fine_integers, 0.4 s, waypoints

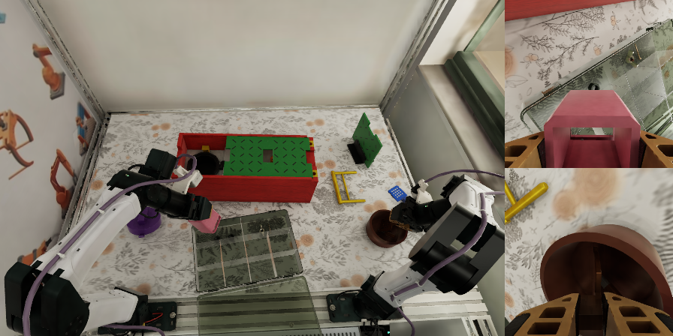R 216 -431 75, 22 35 -91, -42 -81 -41, 15. L 232 136 146, 8 -54 -84, -29 -82 49, 54. Camera -102 16 879, 54 -3 -84, -5 -100 1
21562,-43051,7525,-26530,6519,-1840,1459,23196,13576,14645,25599,-3510,2132,5387

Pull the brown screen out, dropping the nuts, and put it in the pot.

20968,-42503,7407,-26355,6602,-1294,8,23197,13574,14633,25607,-3498,2114,1280
